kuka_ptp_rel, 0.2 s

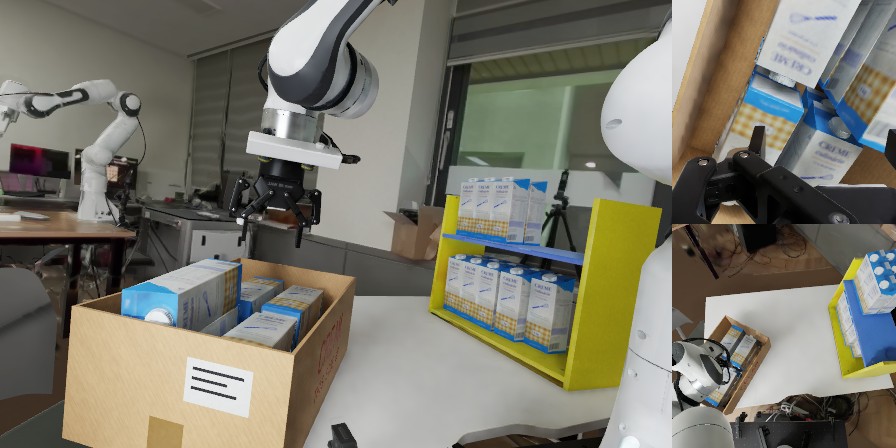R joints 1 5 35 -135 -7 144 44, 433 310 268, 9 2 -100, 6 100 3, 87. Camera -176 382 359, 96 -29 -7, -28 -95 12

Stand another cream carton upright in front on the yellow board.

PTP_REL {A1 2.74, A2 1.61, A3 0.94, A4 1.87, A5 -7.75, A6 -0.41, A7 14.00}
GRIP(87.8)
